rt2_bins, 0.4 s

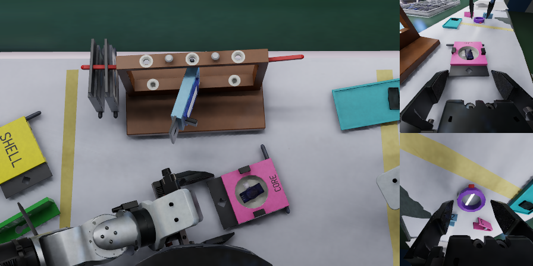R 214 -307 25, 4 -8 -100, 90 43 0, 67. L 169 -14 13, 29 -85 -44, -94 -33 1, 82. Camera 87 5 847, 22 1 -98, 0 -100 -1

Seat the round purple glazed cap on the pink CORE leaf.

0 129 128 127 128 128 128 51 129 126 127 128 128 128 0
